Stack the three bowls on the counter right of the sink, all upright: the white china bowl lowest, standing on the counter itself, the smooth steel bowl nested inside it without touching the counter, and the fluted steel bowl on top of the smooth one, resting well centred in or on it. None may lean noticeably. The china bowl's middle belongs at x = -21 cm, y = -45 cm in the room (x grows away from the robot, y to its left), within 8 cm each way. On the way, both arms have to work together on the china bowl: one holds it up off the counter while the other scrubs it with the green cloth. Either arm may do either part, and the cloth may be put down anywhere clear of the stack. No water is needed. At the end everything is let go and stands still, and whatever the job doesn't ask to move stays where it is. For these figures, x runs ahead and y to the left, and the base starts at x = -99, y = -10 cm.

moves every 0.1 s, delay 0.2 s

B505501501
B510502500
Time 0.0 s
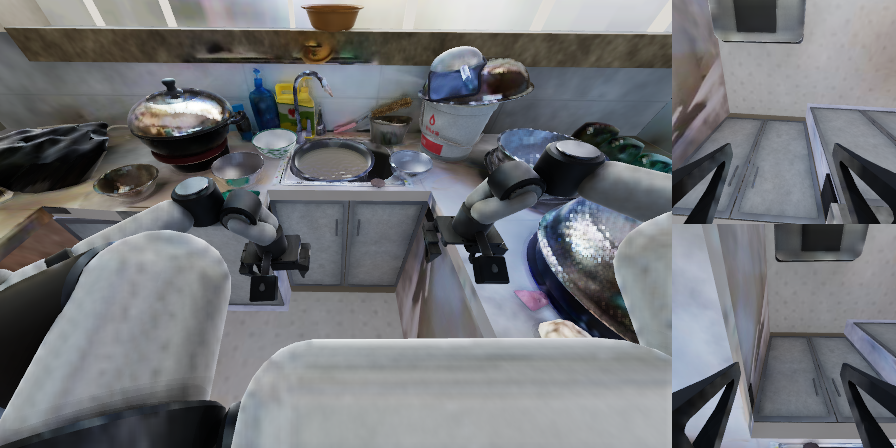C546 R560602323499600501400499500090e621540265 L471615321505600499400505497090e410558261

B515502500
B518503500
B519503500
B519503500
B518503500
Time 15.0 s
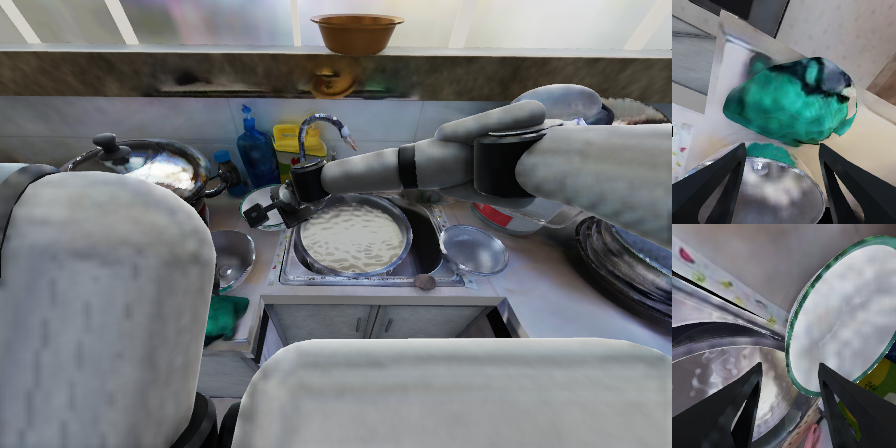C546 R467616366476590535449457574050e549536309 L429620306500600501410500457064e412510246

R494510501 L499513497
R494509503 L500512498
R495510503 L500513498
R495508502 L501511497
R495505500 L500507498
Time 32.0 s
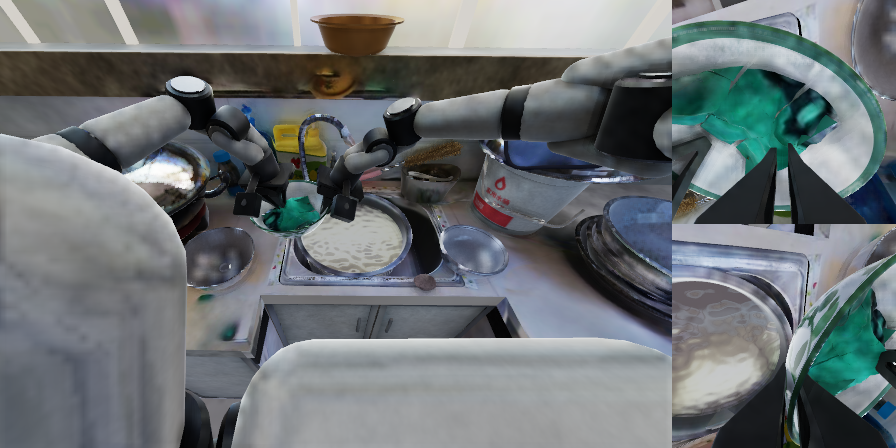C546 R491597351457590498410457497007e573520303 L470593349516598509403514521009e420536283

R504501504 L522507493
R504501504 L526505500
R502499504 L523503512
L517503519
R497499496 L505503524
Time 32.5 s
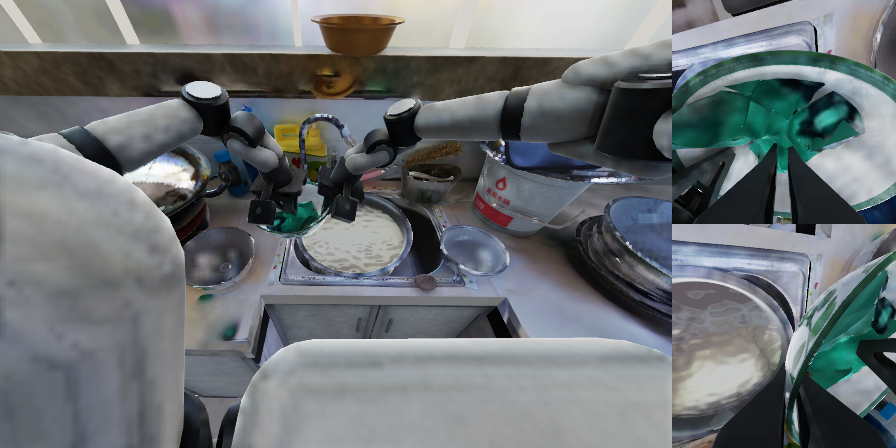C546 R493598354458591500409458500007e573520303 L478594351516598509403514520009e421536285

R496499495 L498501525
R494498495 L489500520
R495498496 L482500515
R496499496 L478500503
R497500496 L477501495
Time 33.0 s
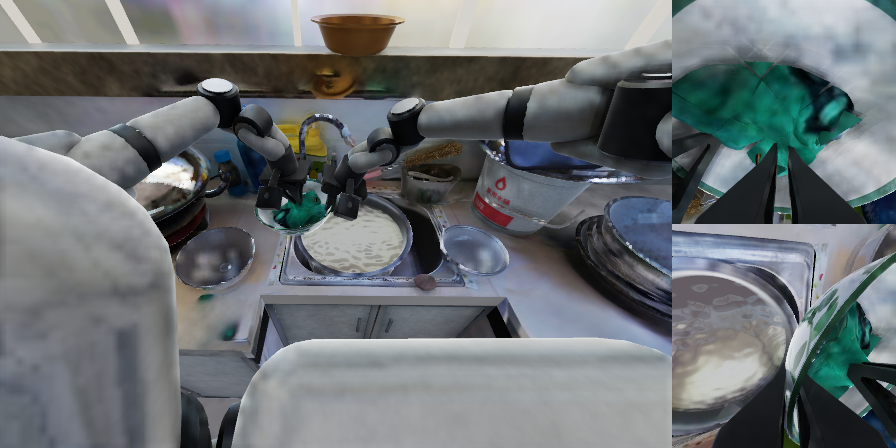C546 R494597355458591501409458501007e573520302 L476594359517598507404515523009e426538290

R498501496 L484503483
L495503476
R503502503 L500493481501498501493e487482483
R505502505 L500486488501497500493e491479486
R504502503 L498468494506494501493
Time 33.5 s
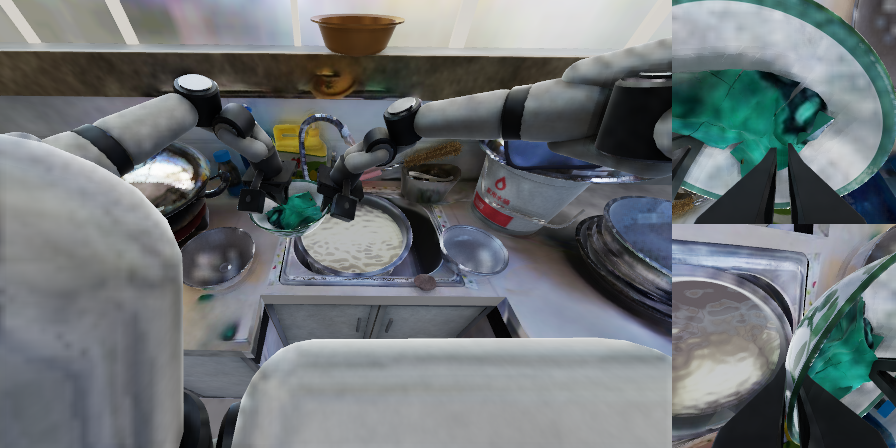C546 R491597352457590498410457499007e573520303 L470594353515598508403513520009e421535284

R503502502 L498456495508492500493
R503502502 L494452491509492501493
R502502501 L488456489508491502493
R502502500 L479464482506491503493
R501502500 L471470479504491503493
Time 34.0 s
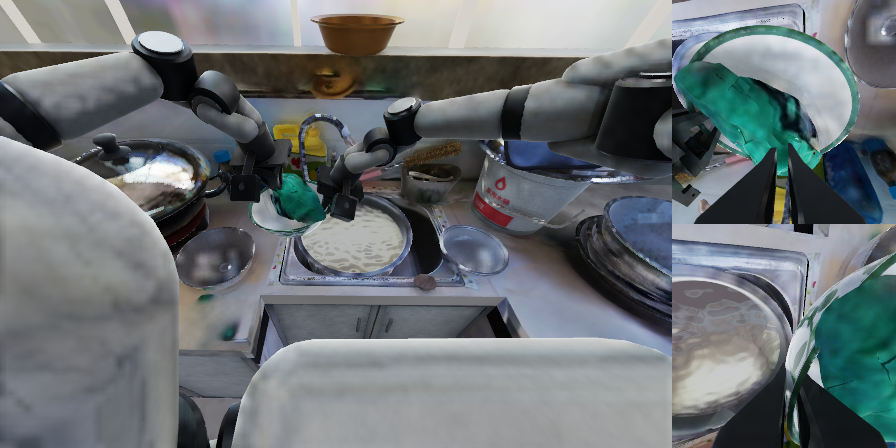C546 R491597352457590498410457499007e573520303 L468574349513597522401511510009e416521272

R502502500 L467474476503491503493
R501501500 L467475476503491503493
L468475475503492503493
L467475476503492502493
L468475475503492502493
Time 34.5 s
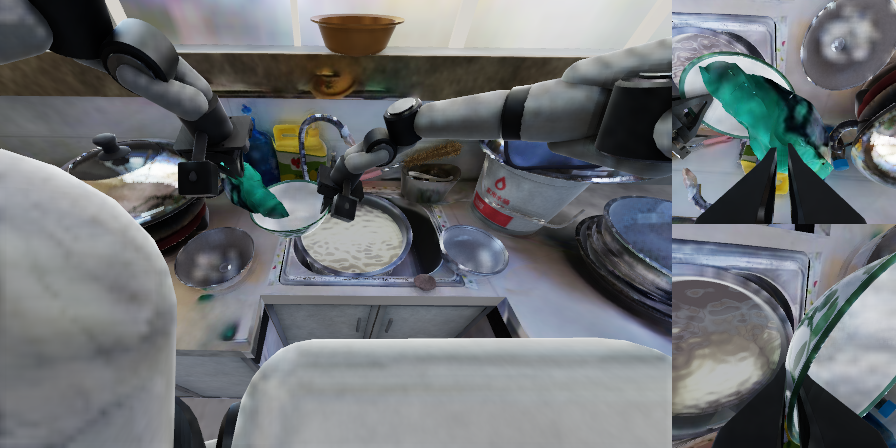C546 R492597353457590499410457499007e573520303 L452561338502596529400503495009e414507252

L468475474503492503493
L474479478502493502493
L479484483502494501493
L490493490
L498500497
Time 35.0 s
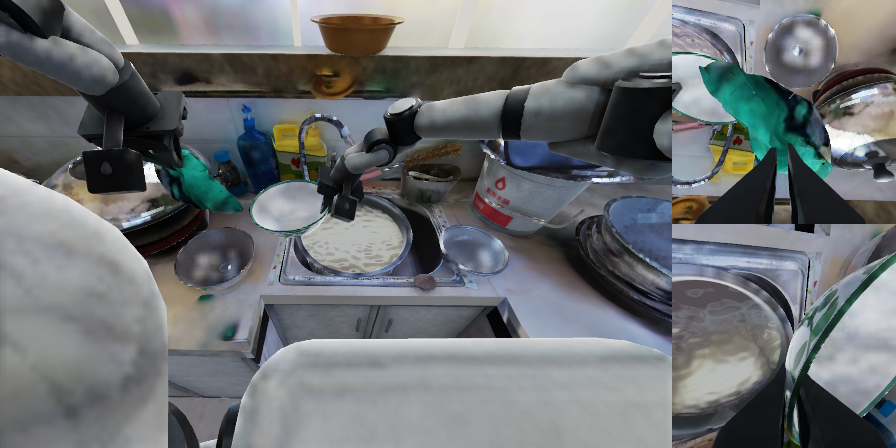C546 R492597353457590499410457499007e573520303 L437550328493594533402499481009e417499235

L503503500
L504505500
L500500500500500500493
L500500500
hold
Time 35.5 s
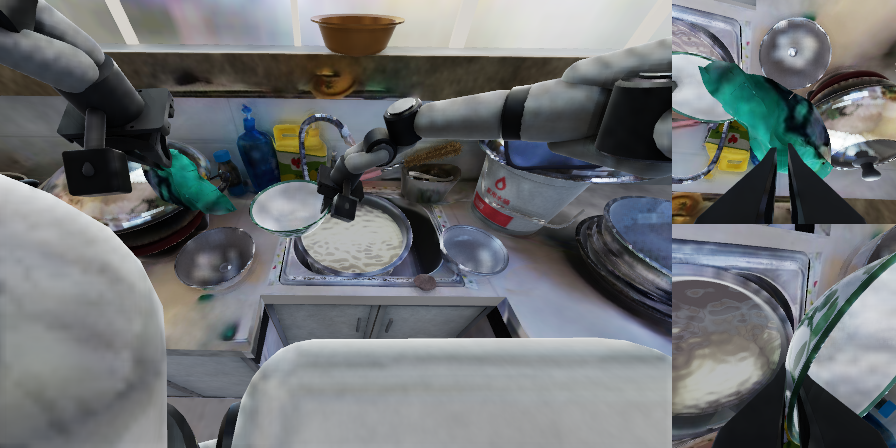C546 R492597353457590499410457499007e573520303 L436550327493594533402500481009e418498233

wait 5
L500501500e500501501
L500504502500499497493e499501501
L499507505500498494493e499503503
L497513507499496492493e499504504
L497519507499496491493e499505506
L498521508500496490493e499505506
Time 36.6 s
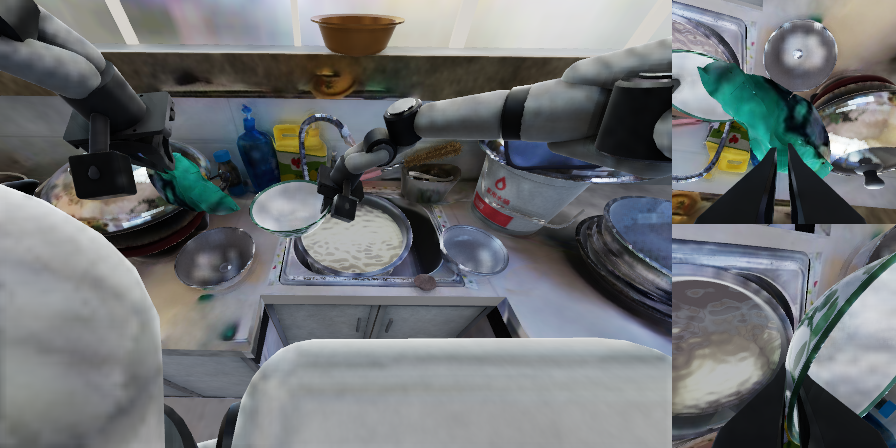C546 R492597353457590499410457499007e573520303 L436555328500595532403508477009e418500234

L495526507499495490493e500505507
L492530507498494491493e501505508
L489534505498494492493e503504509
L486534503499495495493e504502509
L482531502500496498493e505500509
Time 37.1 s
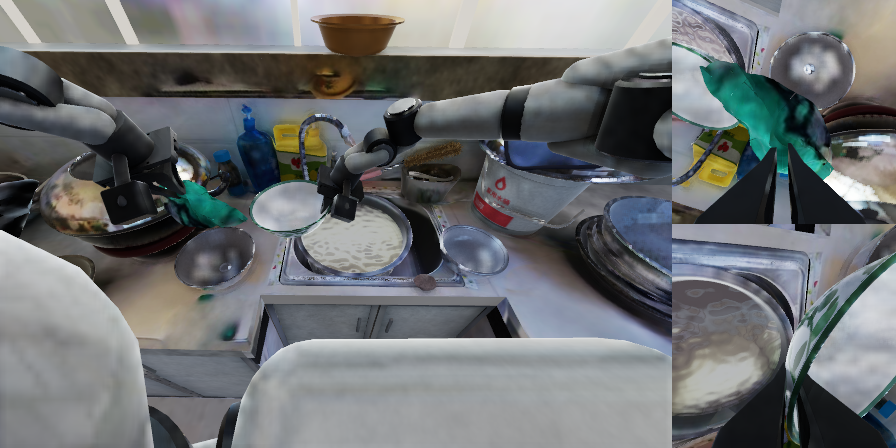C546 R492597353457590499410457499007e573520303 L432570330512595528408522467009e418502237

L477529499500496500493e505499509
L469529495499497502493e506498509
L464528490498497505493e507497508
L459521489499498507493e507495507
L458514488500499508493e507495505
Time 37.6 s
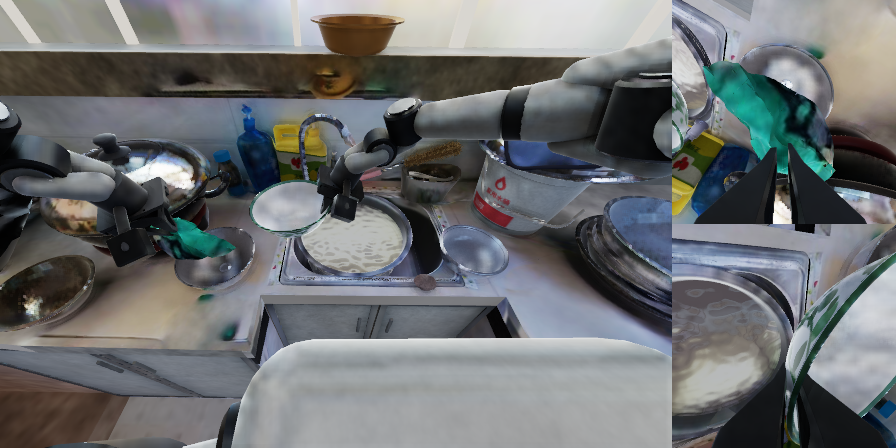C546 R492597353457590499410457499007e573520303 L418589325509596525411519458009e420502241

L455507488500499509493e507494504
L457502487500500509493e507494503
L460497489500501509493e507494502
L466494491500501508493e505495501
L475493494501501506493e504496501
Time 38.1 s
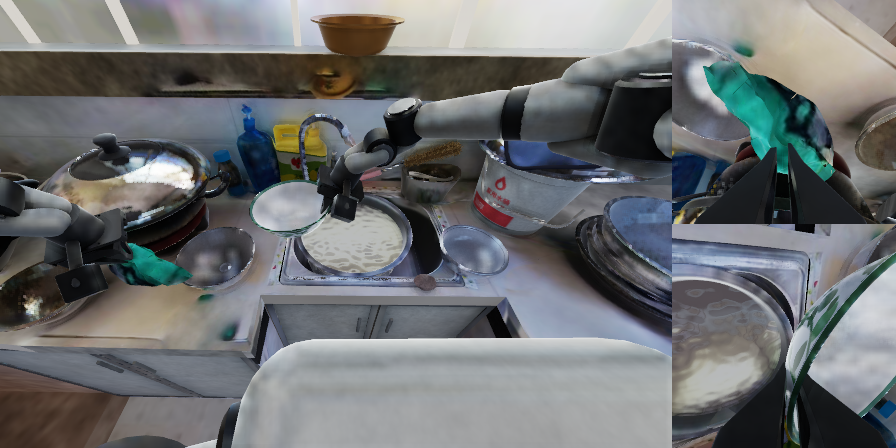C546 R492597353457590499410457499007e573520303 L396595316495597522410505456009e423500243

L485494496501501503493e503497500
L494496500e501498500
L498498501
hold
hold
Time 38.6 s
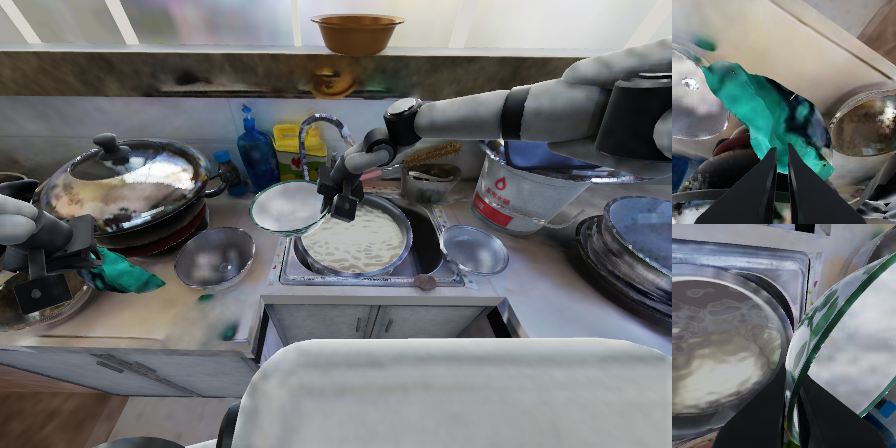C546 R492597353457590499410457499007e573520303 L389594314490597523410501457009e424499244

hold
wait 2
L500509501
L500520501
L501533498
L501539496e490515510
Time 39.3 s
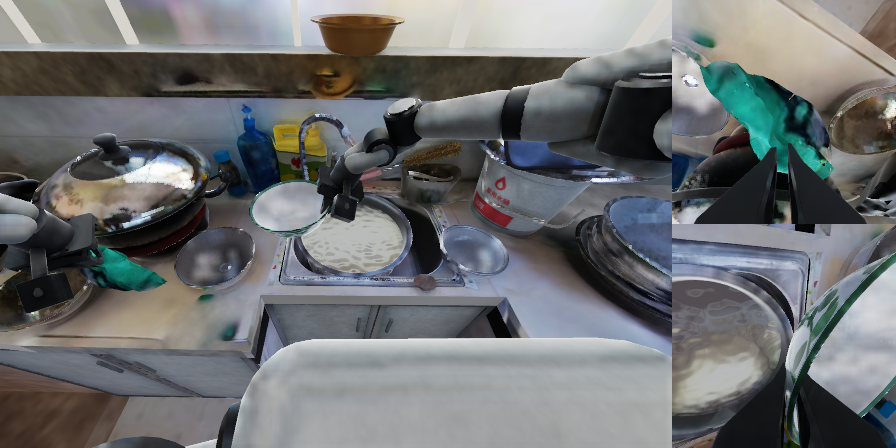C546 R492597353457590499410457499007e573520303 L388596315489596524410501457009e423500245

L502538496e489516509
L500538492
L497536489497498501493
L499530494
L499524496
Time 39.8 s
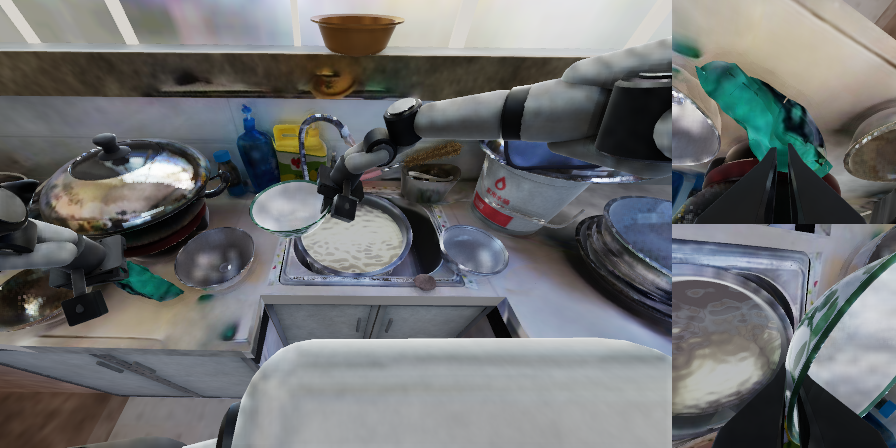C546 R492597353457590499410457499007e573520303 L389614315490596524410501457009e420506251

L499516496e493510501
L499513497e493510498
L498514492
L497516489
L498513492
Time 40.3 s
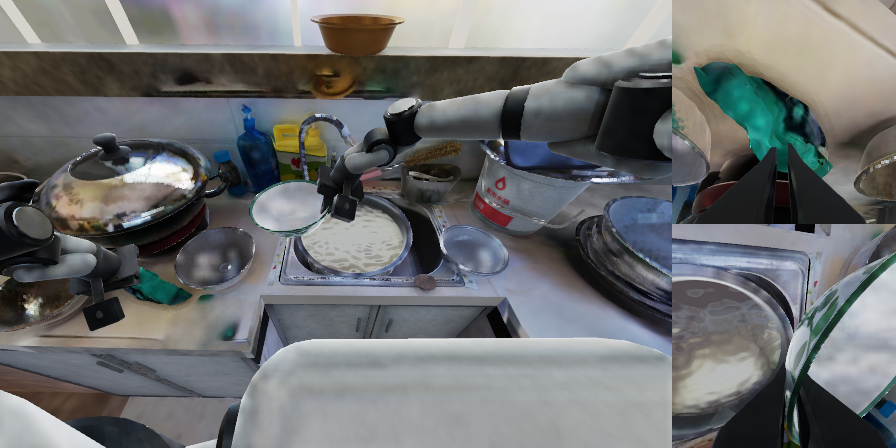C546 R492597353457590499410457499007e573520303 L390619317490596525410502457009e418510254

L500511493
L501511493
L502512493
L503514492497501499493
L504515491497501499493
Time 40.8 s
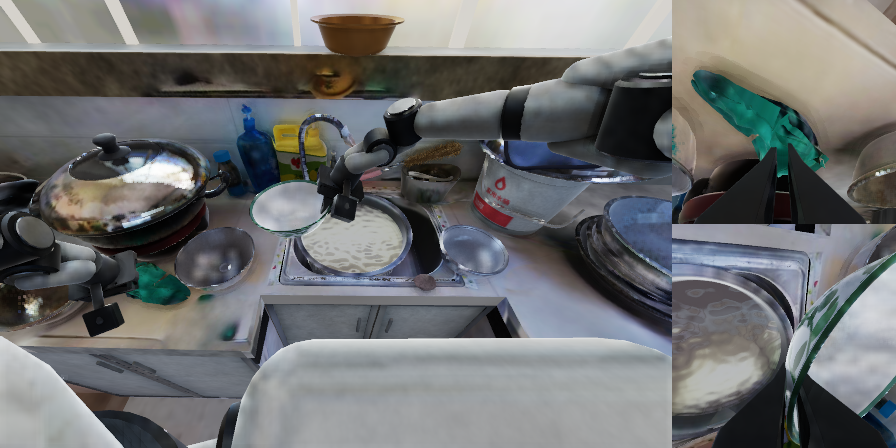C546 R492597353457590499410457499007e573520303 L387621317488596527410501456009e418511254

L506514489496500499493
L505513487495500499493
L505513486495500499493
L505513485495500499493
L505513485495500499493
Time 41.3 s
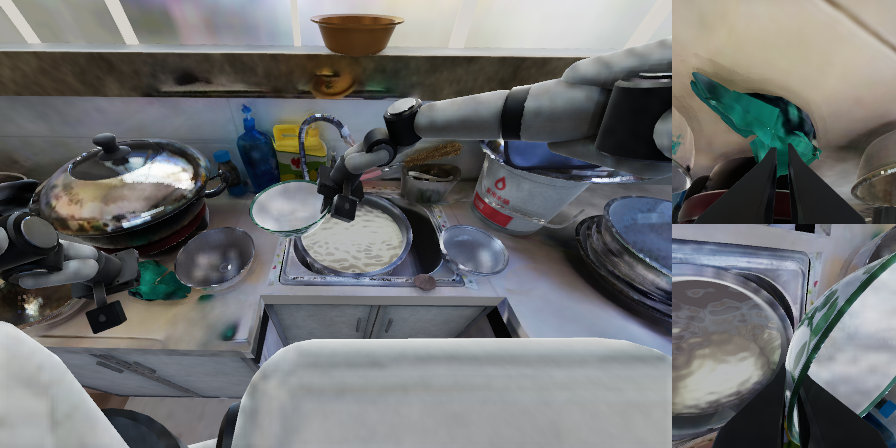C546 R492597353457590499410457499007e573520303 L387622319488595528410501457009e418512255

L505513485495500499493
L505513485495500499493
L505513485495500499493
L505513485495500499493
L505513485495500499538
L505513485495500499538
L504513485495500499529
L503509488497500499510
L503507491
L504507491
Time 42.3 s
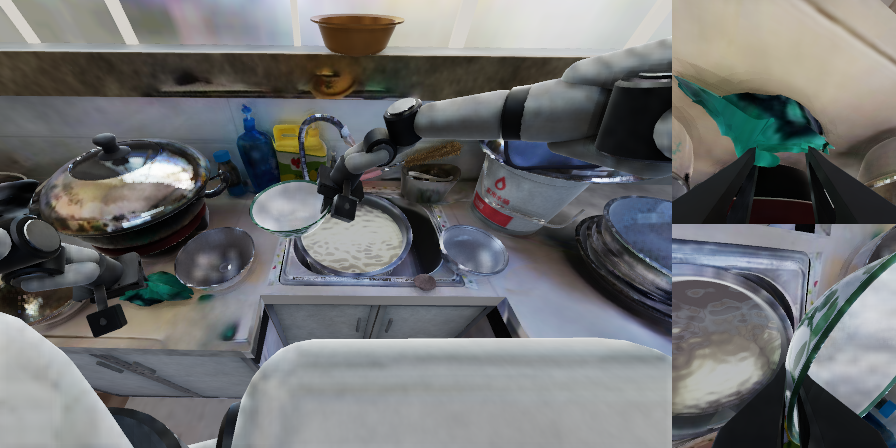C546 R492597353457590499410457499007e573520303 L387623317488596527410501457041e418512256

L504507491497500499500
L504508491497500499500
L504507491
L504496489
L504486487
L508468488
L507450492500499501500
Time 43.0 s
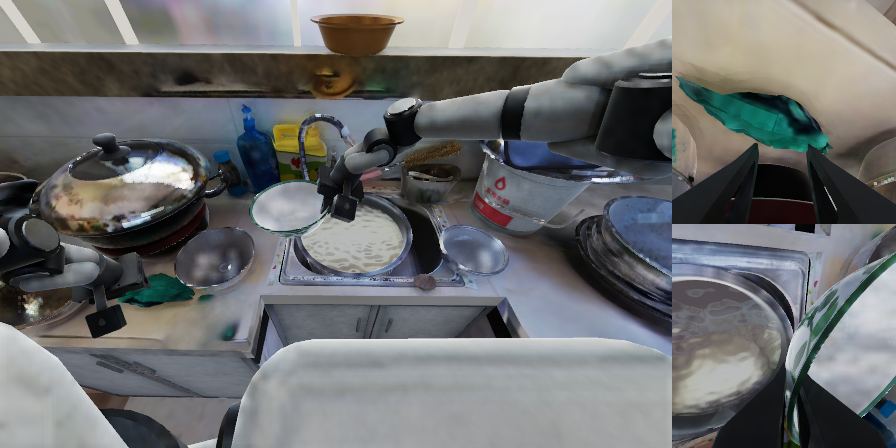C546 R492597353457590499410457499007e573520303 L390622314491597523409502458045e418510252

L517445497498499499500
L526450497495499497500
L532455497494500497500
L535455499495500497500
L529461500496500498500
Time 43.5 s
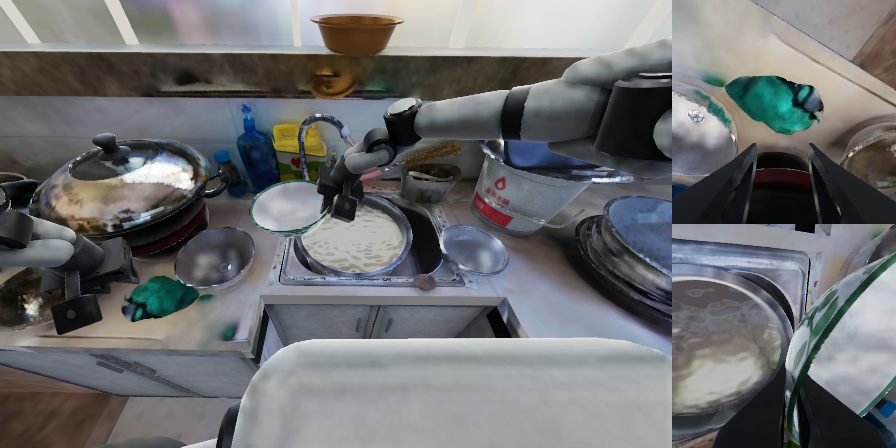C546 R492597353457590499410457499007e573520303 L401601308493599512410499457045e420503240

L522469499497500498500
L511482500
L504492502
L500498501
L500498501
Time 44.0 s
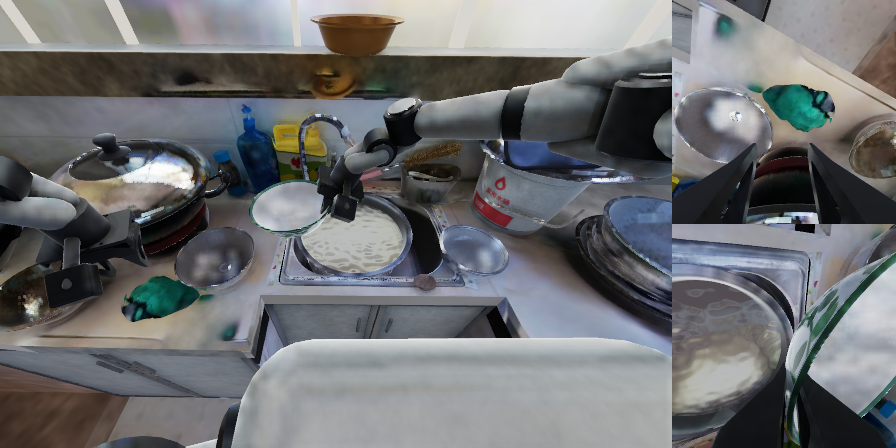C546 R492597353457590499410457499007e573519302 L410589308497600507410500457045e422501235

L500498501
L500498501
L500498501
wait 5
R503500501e502499499
R513501504501502499494e506498497
R527503508501505497494e512495493
R545504512502507496494e519492489
R556502513503508495494e524490485
R567500513503510494494e528488480
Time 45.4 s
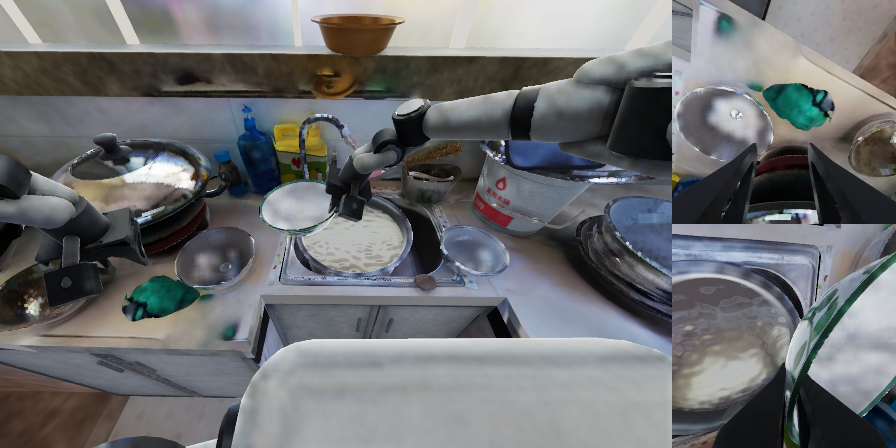C546 R504599356461592502408461505007e579518299 L410589308497600507410500457045e422500235

R578499512503512494494e530486475
R587498508503514493494e533484470
R595496502504515493494e534483464
R599494494504516493494e534483458
R601492486503518494494e532484452
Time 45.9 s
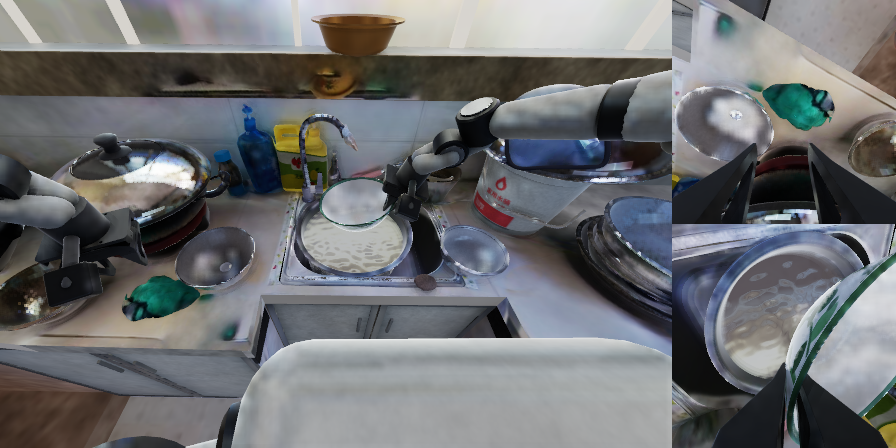C546 R544600358473595513408470524007e593512285 L410589308497600507410500457045e422500235

R602490478503519495494e530485447
R599489469503519496494e526486442
R594489459503520497494e522488437
R587490450503521498494e517491433
R579492444503521499494e511494431
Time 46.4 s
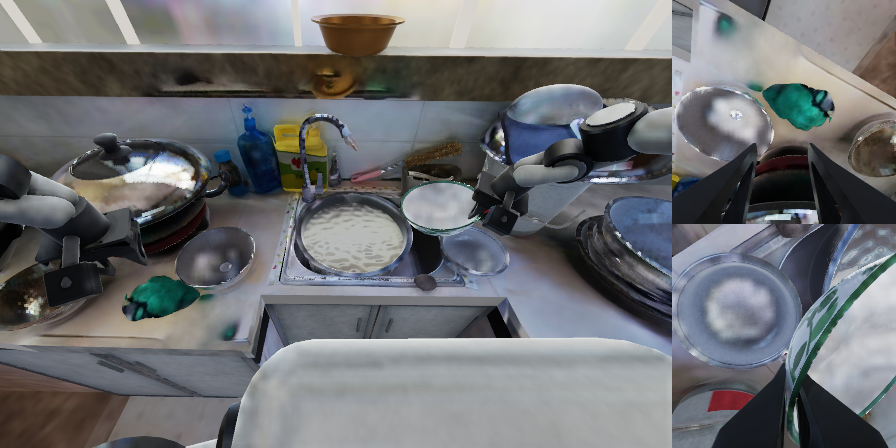C546 R593597342486596522418476552007e606506259 L410589308497600507410500457045e422500235

R569494440504520501494e505497431
R558497437505520502494e499501432
R546500436504520503494e494504433
R536504436504520504494e488507437
R526507438505518505494e484511441
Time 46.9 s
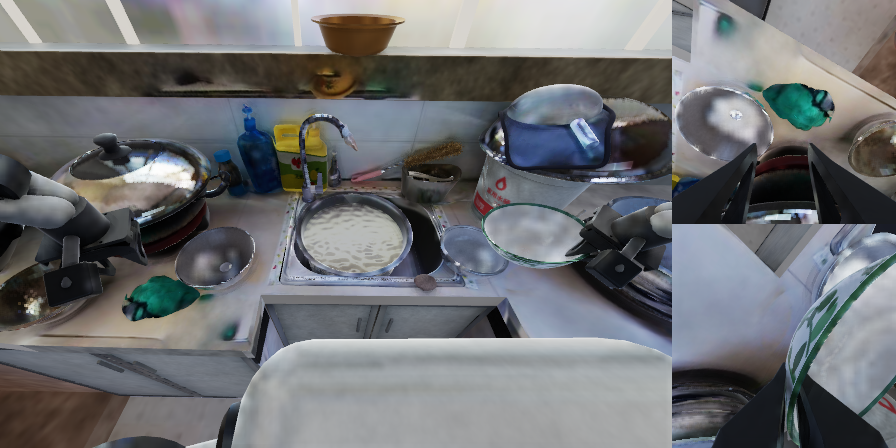C546 R620596315492595530439471574007e608505230 L410589308497600507410500457045e422500235

R517506445506517505494e481514444
R509504455507515505494e479514451
R501506460507514506494e478515457
R497509464506512506494e478515462
R496508470506511505494e479515468
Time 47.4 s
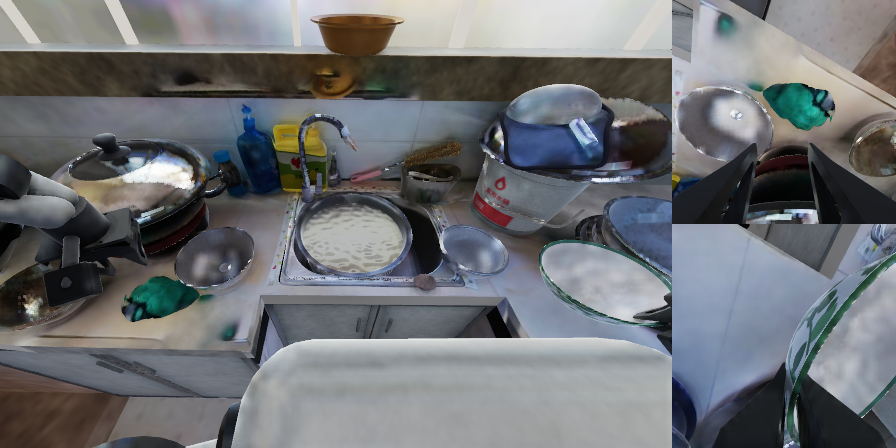C546 R628602285493591540468460586007e599511203 L410589308497600507410500457045e422500235

R494506478506509504495e481513474
R493505485505507504495e484511480
R494504490503505503494e488508486
R495501495503503501495e493505492
R497499500e496502496
